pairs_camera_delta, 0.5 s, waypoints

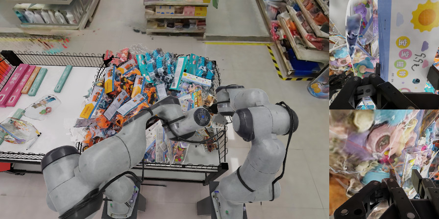R 267 8 1311, -59 11 80, -80 -25 -55, 30. L 86 77 989, -14 15 98, -96 -26 -10, 71. Camera 1343, -1 -51 -86

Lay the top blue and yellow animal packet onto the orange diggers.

R: position x=-3 y=-1 z=+7 rotation rx=+1.3 ry=+0.5 rz=+0.6 grip=+1 | L: position x=+7 y=-11 z=-29 rotation rx=-1.6 ry=+1.6 rz=+1.3 grip=-40
